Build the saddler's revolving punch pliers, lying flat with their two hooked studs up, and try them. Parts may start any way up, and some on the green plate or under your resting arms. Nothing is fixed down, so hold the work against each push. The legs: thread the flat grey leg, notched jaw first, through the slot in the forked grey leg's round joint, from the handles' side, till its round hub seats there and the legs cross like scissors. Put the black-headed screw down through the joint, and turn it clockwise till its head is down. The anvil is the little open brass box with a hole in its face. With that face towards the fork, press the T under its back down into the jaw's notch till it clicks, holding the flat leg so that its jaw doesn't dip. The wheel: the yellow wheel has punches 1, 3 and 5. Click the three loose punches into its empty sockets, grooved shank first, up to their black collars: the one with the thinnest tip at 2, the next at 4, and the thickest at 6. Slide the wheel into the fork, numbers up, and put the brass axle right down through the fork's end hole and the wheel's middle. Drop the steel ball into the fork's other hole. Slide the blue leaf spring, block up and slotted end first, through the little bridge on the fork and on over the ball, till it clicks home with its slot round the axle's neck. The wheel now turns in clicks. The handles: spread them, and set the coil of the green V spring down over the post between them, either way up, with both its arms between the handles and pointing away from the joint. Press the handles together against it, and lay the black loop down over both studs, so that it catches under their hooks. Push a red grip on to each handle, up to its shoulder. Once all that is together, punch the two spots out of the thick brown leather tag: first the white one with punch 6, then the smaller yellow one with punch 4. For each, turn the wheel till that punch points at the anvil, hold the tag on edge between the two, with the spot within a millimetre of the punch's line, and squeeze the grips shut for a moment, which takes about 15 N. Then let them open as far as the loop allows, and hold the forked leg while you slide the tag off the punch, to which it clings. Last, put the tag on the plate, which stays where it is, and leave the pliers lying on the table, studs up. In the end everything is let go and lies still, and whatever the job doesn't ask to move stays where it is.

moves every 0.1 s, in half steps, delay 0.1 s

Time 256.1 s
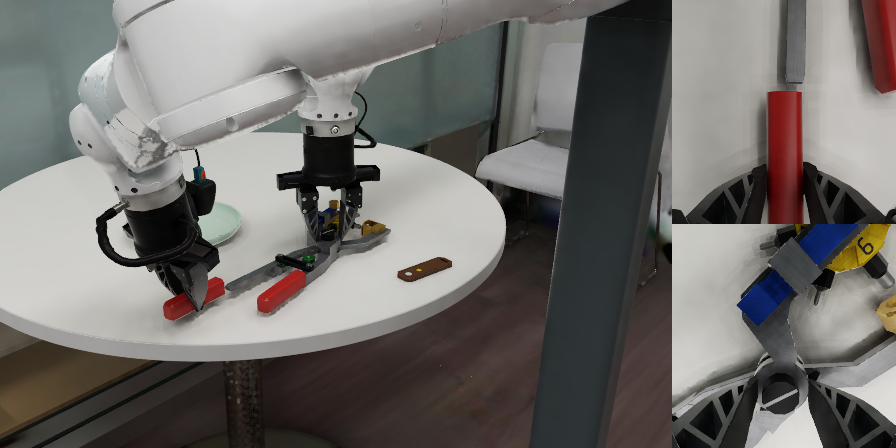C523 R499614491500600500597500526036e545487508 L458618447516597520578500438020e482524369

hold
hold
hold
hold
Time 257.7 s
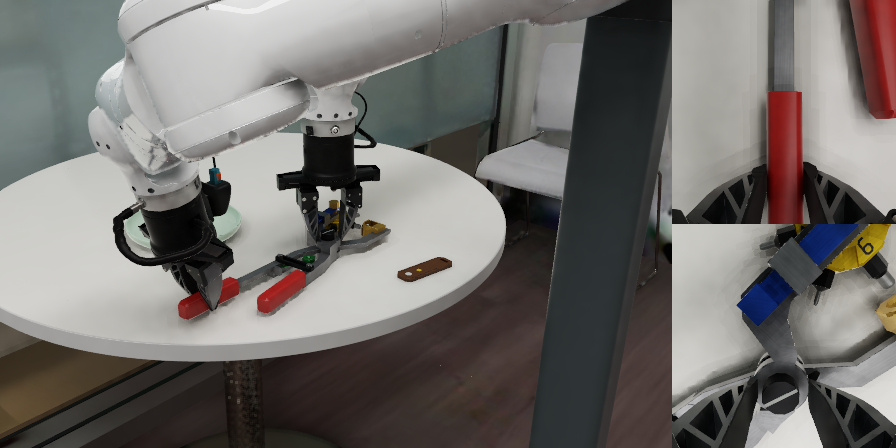C523 R499614491500600500597500526036e545487508 L460618450515597520579501439020e482526371

L511500512
L511500512
L512498514
L514498517
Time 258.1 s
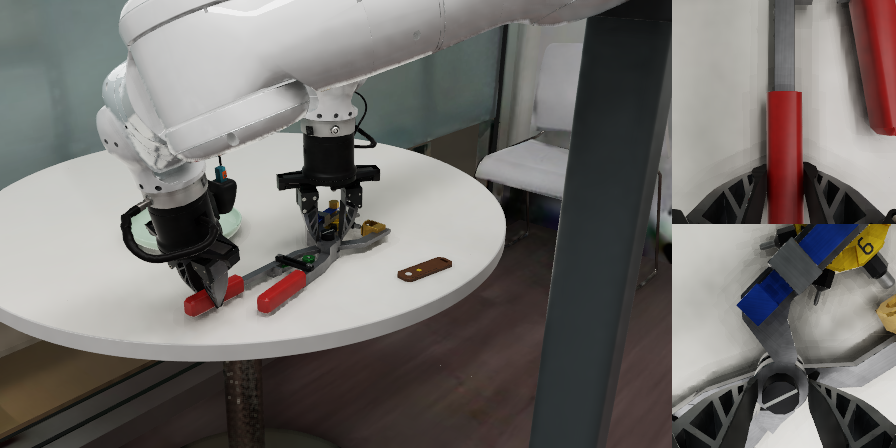C523 R499614491500600500597500526036e545487508 L462618452515597520579501439020e482527372

L514500517
L515500519
L515500519
L518498522
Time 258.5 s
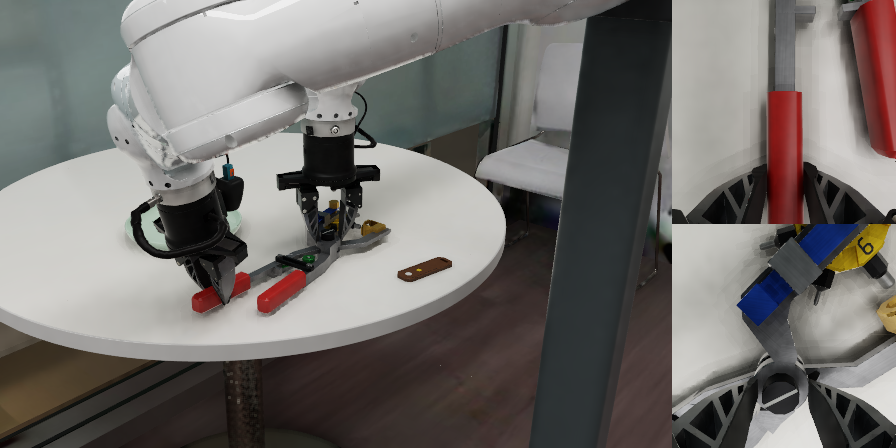C523 R499614491500600500597500526036e545487508 L464618454515597520580500439020e482527373

L523498526
L522498524
L517498517
L514498517
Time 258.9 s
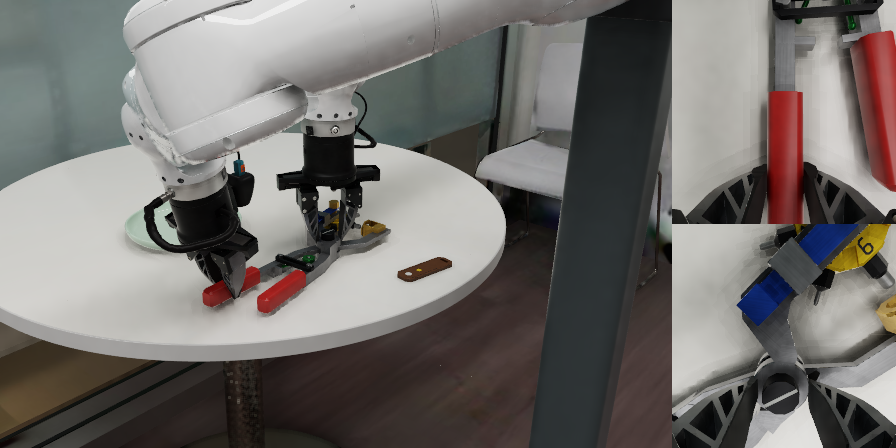C523 R499614491500600500597500526036e545487508 L467618458515597520579501439020e482528375

L515500519
L517500517
L516498516
L513498515
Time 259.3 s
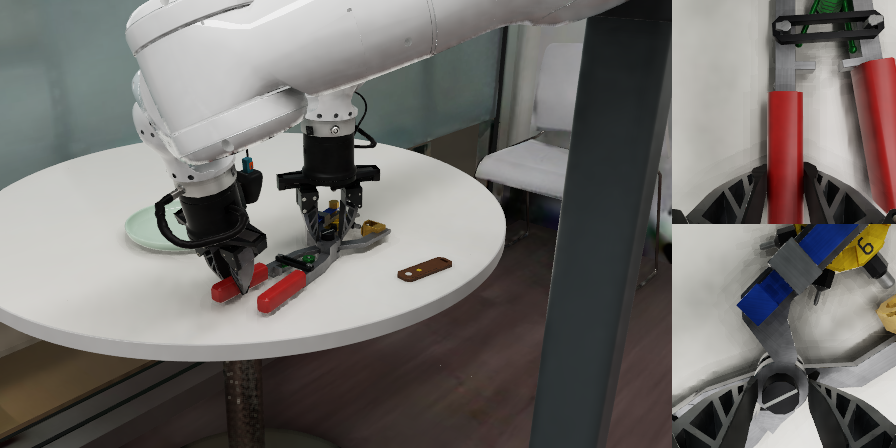C523 R499614491500600500597500526036e545487508 L469618461515597520579501439020e482529377

L511500512
L511498512
L511498512
L512498514
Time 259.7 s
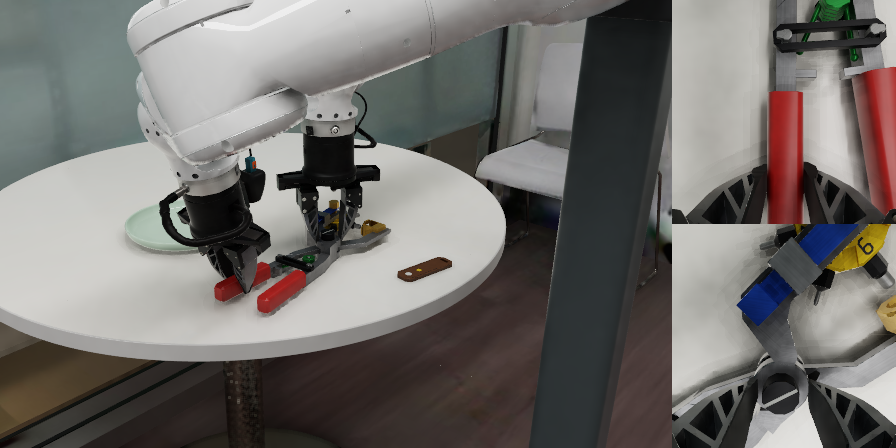C523 R499614491500600500597500526036e545487508 L470618462514597520579501439020e481529378

L513498515
L511498512
L510498510
L510498510
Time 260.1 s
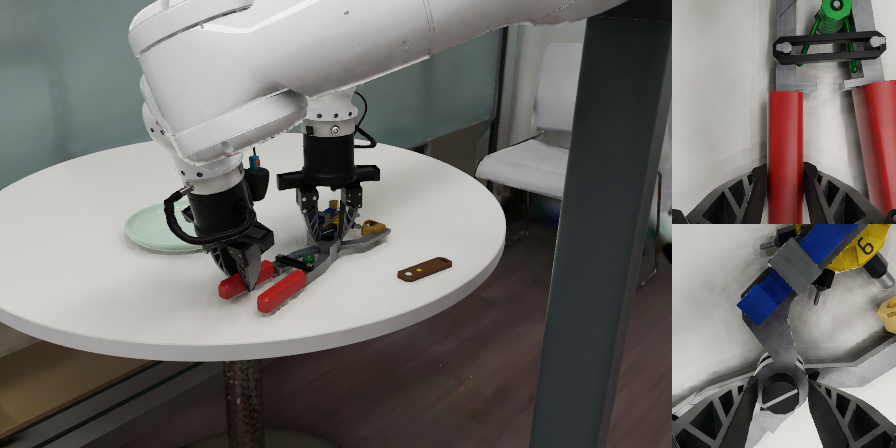C523 R499614491500600500597500526036e545487508 L471618463515597520579501439020e481529379

L511498512
L510498510
L510498510
L509498509
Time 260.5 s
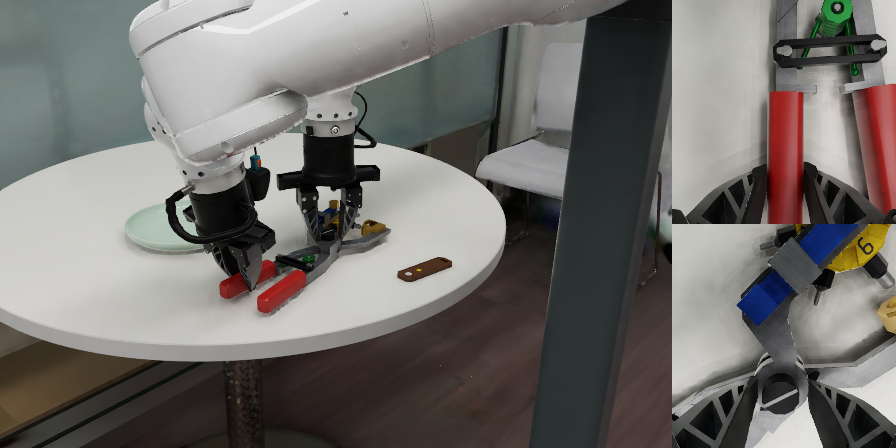C523 R499614491500600500597500526036e545487508 L471618463514597520579500439020e481530379

L509498509
L509498509
L509498509
L509498509
L509498509
L510498510
L511498512
L512498514
L513498515
L513498515
L513496515
L515496514
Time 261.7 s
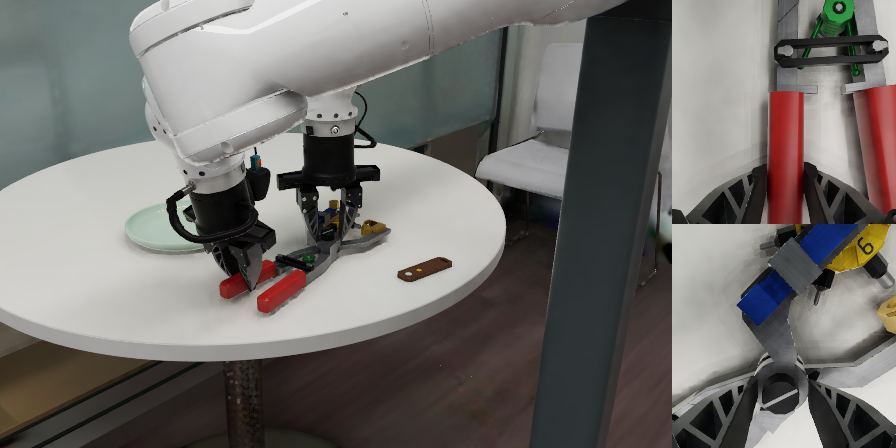C523 R499614491500600500597500526036e545487508 L471618464514597519580500440020e481530379

L515498514
L515498514
L515496514
L514496512
L514498512
R500500500 L507496507
R500498500 L501496502
L501496502503502498514
L504496502502502499507
L502496503502500499505
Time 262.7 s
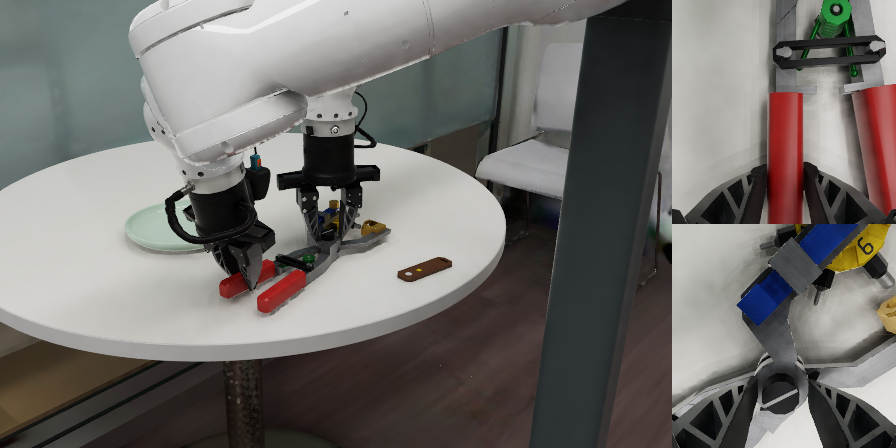C523 R499614491500600500597500526036e545487508 L471618464515597521579501439028e481530379

hold
hold
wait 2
R500500500500500500514 L498490497
R500500500500500500511 L497480495
